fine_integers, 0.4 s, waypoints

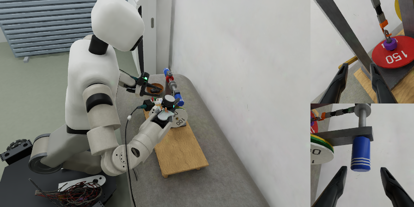R 279 -122 268, 66 73 -18, 28 -1 96, 44. L 273 106 160, 87 -48 -12, -48 -73 -48, 28. Camera 41 -712 827, 19 73 -66, 97 -25 0
27915,-12170,26834,10110,19503,17625,4440,27297,10574,15967,-20557,11475,-20800,2810

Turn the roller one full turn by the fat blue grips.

27901,-12187,26802,10095,19518,17581,4560,25282,12345,17367,-16052,10735,-21991,2778
